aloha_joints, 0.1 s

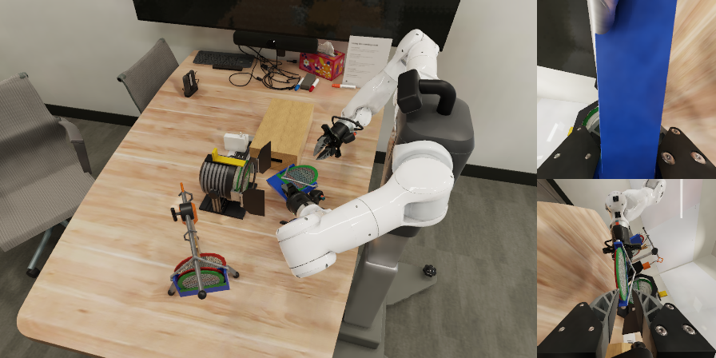R joints -72 5 15 -111 -30 -37 -38, 279 -194 153, 43 88 -20, 49 -5 87, 22. L joints 10 -52 50 -117 -10 24 46, 363 -35 112, 63 -73 -28, -37 4 -93, 21. Camera 182 810 1042, 19 -67 -71, -96 -27 0
[0.169, -0.901, 0.875, -2.042, -0.169, 0.416, 0.799, 0.25, -1.253, 0.079, 0.264, -1.942, -0.531, -0.654, -0.672, 0.26]

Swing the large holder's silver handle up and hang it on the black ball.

[0.169, -0.901, 0.875, -2.042, -0.169, 0.416, 0.799, 0.00, -1.205, 0.142, 0.368, -2.009, -0.145, -0.690, -0.260, 0.28]
